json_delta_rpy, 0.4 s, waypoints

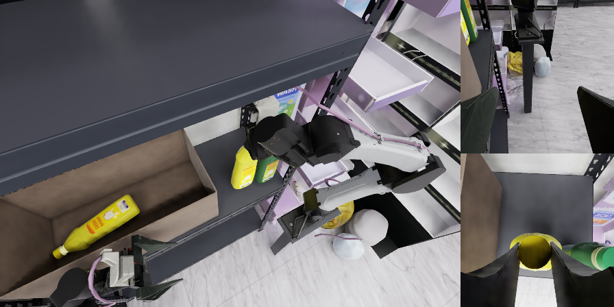R 211 -244 299, 87 9 -49, 8 -100 -5, 31. L 47 72 175, -18 -98 5, -98 19 6, 86. Camera -86 -22 800, 48 -26 -84, -47 -88 0

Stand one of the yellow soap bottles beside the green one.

{"right": {"position": {"x": -2.1, "y": -13.1, "z": -22.0}, "rotation": {"roll": -1.1, "pitch": -1.1, "yaw": 0.1}, "grip": 0.00}, "left": {"position": {"x": 0.1, "y": 0.0, "z": 0.0}, "grip": 1.00}}
